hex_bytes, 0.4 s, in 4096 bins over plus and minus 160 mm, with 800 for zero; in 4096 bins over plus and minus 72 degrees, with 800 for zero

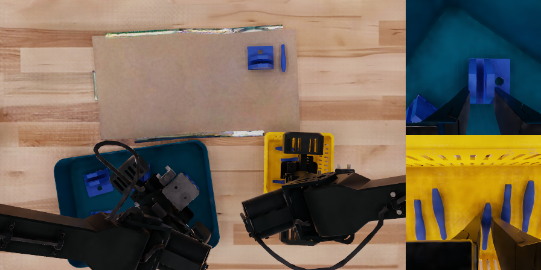R 157 838 -108, -1 100 -2, -4 -2 -100, 8. L -49 828 -121, 24 95 22, 67 1 -74, 20. Camera 857, 0 100 -3, 100 0 0

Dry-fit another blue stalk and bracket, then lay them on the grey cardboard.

7F38067AC8007F5800FFF8058027FA8008037FDE56
